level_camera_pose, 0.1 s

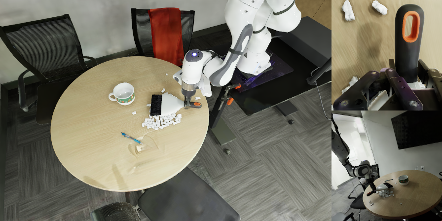R 120 832 590, 1 100 0, -3 0 -100, 37. Camera 897, 0 83 55, 100 0 0
R530708397501600500497500400037

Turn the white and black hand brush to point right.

R531707403500600501471501404000
